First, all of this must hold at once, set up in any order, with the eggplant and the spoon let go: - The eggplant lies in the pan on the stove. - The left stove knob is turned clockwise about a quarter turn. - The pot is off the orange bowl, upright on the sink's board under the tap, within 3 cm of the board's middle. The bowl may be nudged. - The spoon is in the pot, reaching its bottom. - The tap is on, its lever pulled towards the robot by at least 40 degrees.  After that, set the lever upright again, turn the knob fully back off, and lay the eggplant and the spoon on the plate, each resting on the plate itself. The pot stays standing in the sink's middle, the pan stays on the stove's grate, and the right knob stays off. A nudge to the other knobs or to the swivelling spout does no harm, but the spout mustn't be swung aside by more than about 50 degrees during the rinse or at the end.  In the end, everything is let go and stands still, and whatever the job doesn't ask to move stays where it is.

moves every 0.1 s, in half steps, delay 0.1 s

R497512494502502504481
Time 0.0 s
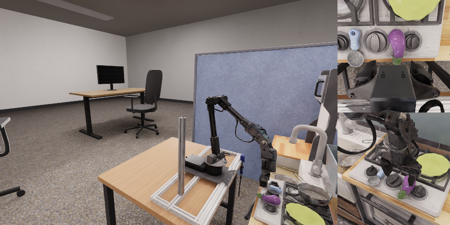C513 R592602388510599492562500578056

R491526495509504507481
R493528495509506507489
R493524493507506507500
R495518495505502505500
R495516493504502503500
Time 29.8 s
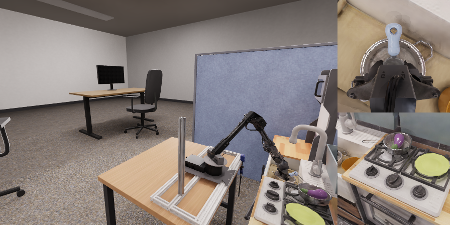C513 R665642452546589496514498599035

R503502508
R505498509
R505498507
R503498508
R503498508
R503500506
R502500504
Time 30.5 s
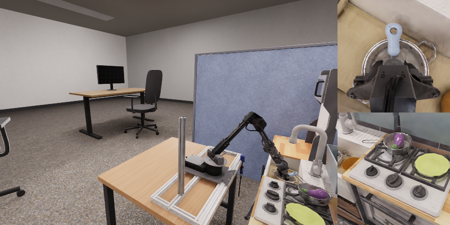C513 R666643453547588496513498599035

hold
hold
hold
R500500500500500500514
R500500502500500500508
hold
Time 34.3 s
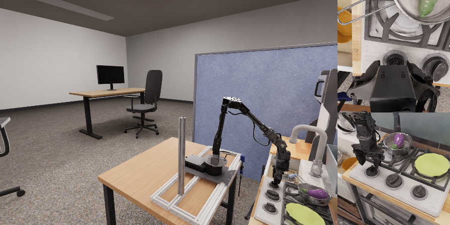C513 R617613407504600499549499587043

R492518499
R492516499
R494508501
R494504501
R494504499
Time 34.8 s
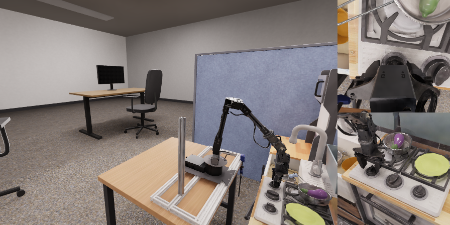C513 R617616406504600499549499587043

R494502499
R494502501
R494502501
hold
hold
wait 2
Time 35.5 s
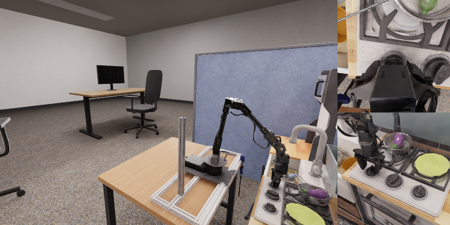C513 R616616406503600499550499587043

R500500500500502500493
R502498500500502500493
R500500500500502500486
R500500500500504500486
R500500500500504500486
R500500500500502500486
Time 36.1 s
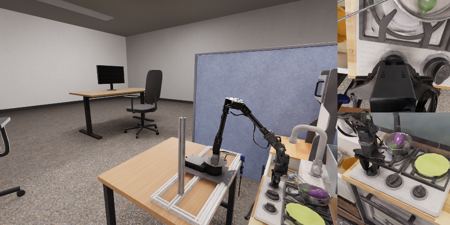C513 R616616406503600500550499587027

R500500500500502500493
R500500500500502500493
R500500500500548500493
R500500500500594500490
R500500500500604500490
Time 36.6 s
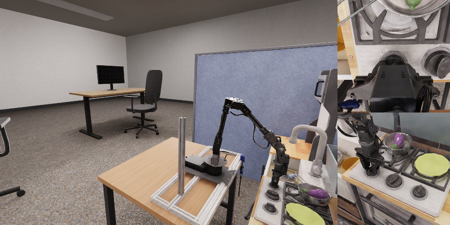C513 R616616407503600499570499571027

R500500500500604500490
R502500500500604500490
R502500500500604500490
R502500502500604500490
R502500500500604498490
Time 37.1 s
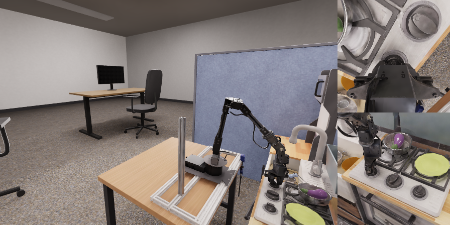C513 R616616408501600497597498478027

R502500500500556498490
R502500500500510500490
hold
hold
R502500500500500498514
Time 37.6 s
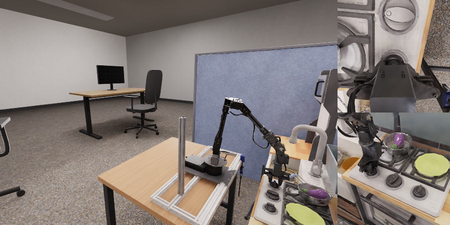C513 R616616408501600497584498445027

R502498500
hold
R500498500500500500491
R505456505500500500493
R511410511500500500494
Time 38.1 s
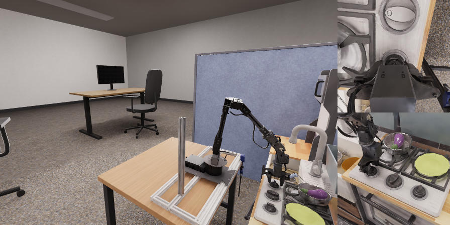C513 R615615408500600497584499445034

R526418517491486495500
R538450527485472492500
R535474534483466496500
R534480532481466496500
R534482530481466496500
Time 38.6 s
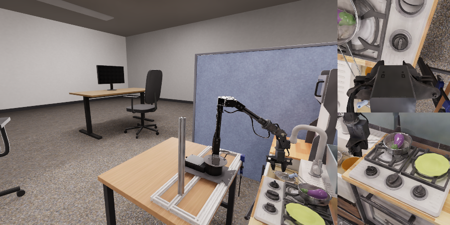C513 R622603414504599490592492461031

R536484532481464496500
R534484532481464496500
R536484532481464496500
R538488529482466498500
R542488527482466498500
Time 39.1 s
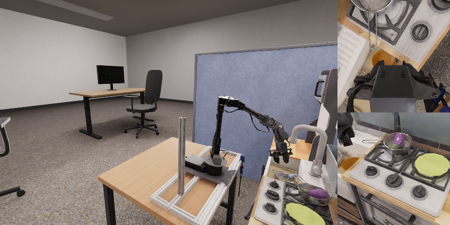C513 R631598421514596477598483490031

R545490521482464498500
R546492516482464498500
R548494510481464496500
R549494508481464496500
R551494506481464496500
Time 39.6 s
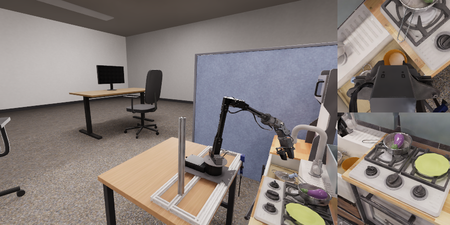C513 R641596424524591467596483522031

R553494503481464494500
R551498504481464496500
R551496504481466496500
R553496503481466496500
R553496503481464496500
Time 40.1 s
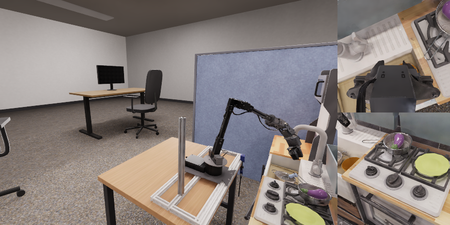C513 R654595424538585462584486553031

R551496504483464494500
R551496502483466494500
R550498500481466496500
R550500500481466496500
R543512492488480498500
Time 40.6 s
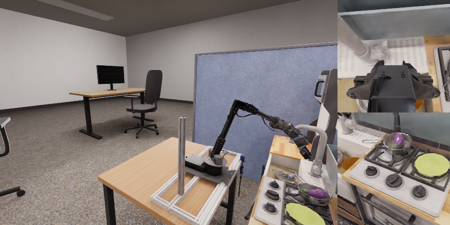C513 R667595425553577465562494578031

R534520486496494499500
R528520484
R523516489
R519512492
R517510492
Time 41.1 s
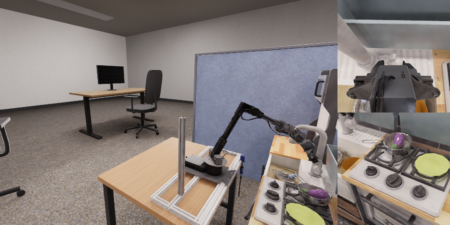C513 R674599423555576465557496582031

R515508492
R513506494
R513506494
R513506492
R509504495
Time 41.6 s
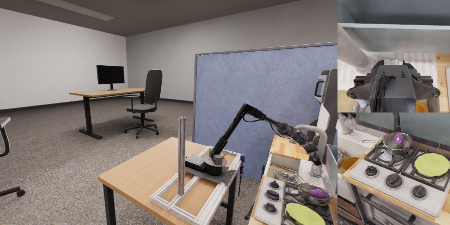C513 R677601422555576465557496582031

R506502497
R505498495
R503496496
R504498498
R504498498
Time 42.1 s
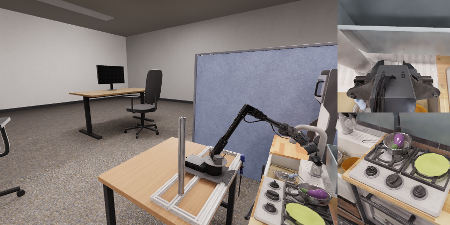C513 R677601421555576465557496582031

hold
hold
hold
R502500500500500500495
R500500500500500500495
R500500500500500500495
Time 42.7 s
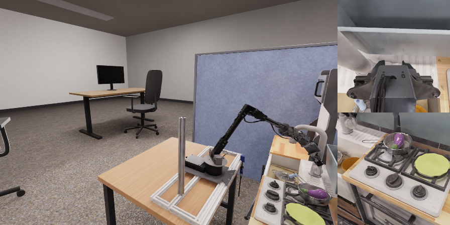C513 R678601421556575465557496582027

R500500500500500500495
R498500500500500500495
R498500500500500500495
R500500500500500500495
R500500500500500500495
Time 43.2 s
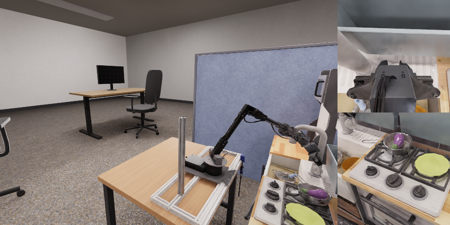C513 R678601421556575465557496582019

R500498500500500500495
R500500500500500500495
R500500500500500500495
R500500502500500500495
R500500502500500500495
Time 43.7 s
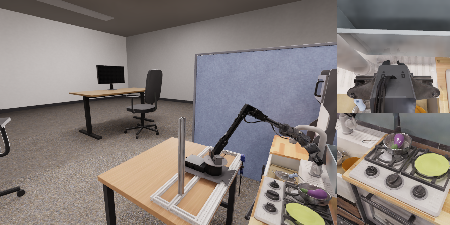C513 R678601421556575465557496582012

R500500502500500500495
R500500500500500500495
R487502510491500489508
R474504519481500476500
R469510524476496473500
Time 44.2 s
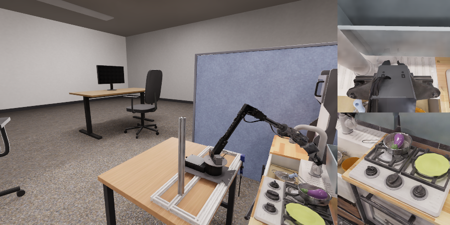C513 R677601421560569460558496581012

R467520526479496478500
R476516519487496490500
R482516518489496491500
R482518516486498488500
R482518518486498488500
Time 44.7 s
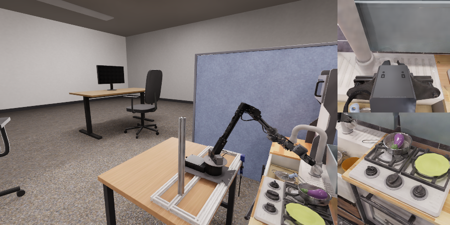C513 R673603424573550453556496583012

R488514514491498495500
R490514513492498497500
R489516511491498493500
R489518511489498493500
R490522513491498493500
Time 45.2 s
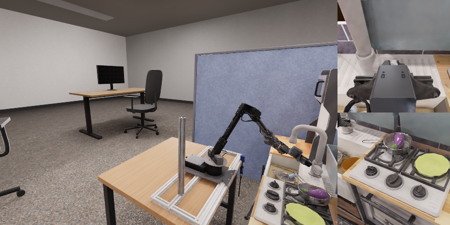C513 R671605426577539449557495582012

R488524514491498493500
R489520511494498499500
R491518509497498504500
R493512509
R495512507
